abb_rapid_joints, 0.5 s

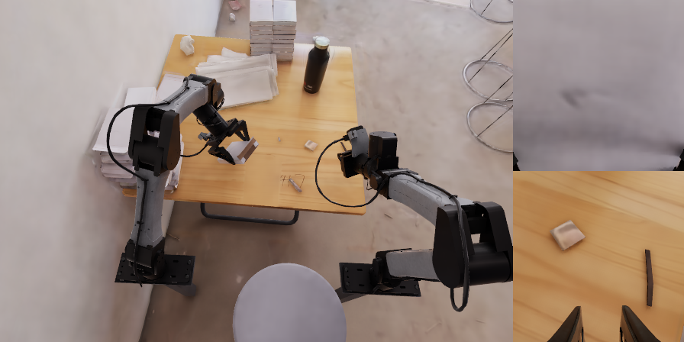R joints 9 78 33 3 -10 -10, 349 -228 93, 69 28 -66, 39 -92 1, 26. L joints -15 133 109 -82 44 -68, 351 98 89, -37 -62 -69, 87 -50 -2, 86. Camera -143 26 867, 48 2 -88, 4 -100 0
T_ROB_R: MoveAbsJ [8.6,78.2,32.8,2.9,-10.3,-10.2], vmax, fine, tool0;
T_ROB_R: g_MoveTo 25.7;
T_ROB_L: MoveAbsJ [-14.7,133.2,109.1,-82.4,44.0,-68.3], vmax, fine, tool0;
T_ROB_L: g_MoveTo 86.4;

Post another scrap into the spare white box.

T_ROB_R: MoveAbsJ [2.1,83.6,23.7,23.4,-8.5,-5.7], vmax, fine, tool0;
T_ROB_R: g_MoveTo 26.1;
T_ROB_L: g_MoveTo 83.7;
